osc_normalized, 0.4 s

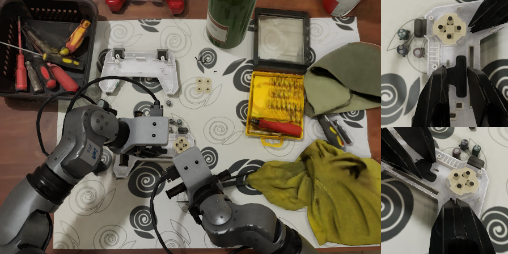R 259 21 16, 63 40 -66, 53 -85 -1, 0. L 281 74 18, -6 -57 -82, -100 -2 9, 20. Camera 163 5 812, 20 1 -98, 4 -100 0

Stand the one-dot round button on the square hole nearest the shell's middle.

[0.000, 0.000, 0.000, 0.000, 0.000, 0.000, 1.00, 0.005, 0.007, 0.006, -0.002, 0.002, -0.005, 0.13]
